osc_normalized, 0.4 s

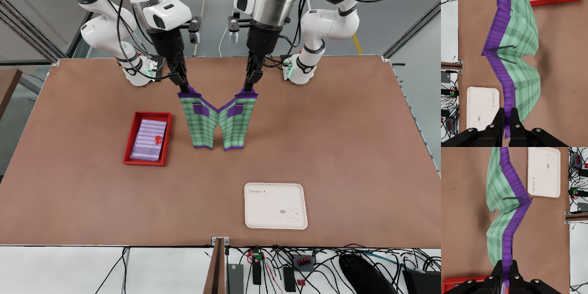R 470 -95 497, 30 15 -94, 95 2 30, 12. L 463 103 493, 29 -15 -94, -96 0 -29, 11. Camera 825 23 939, -33 -1 -94, 0 100 -2

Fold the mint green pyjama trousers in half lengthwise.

[-0.271, -0.005, -0.164, 0.000, 0.000, 0.000, 1.00, -0.268, -0.002, -0.166, -0.002, -0.003, -0.005, 0.99]
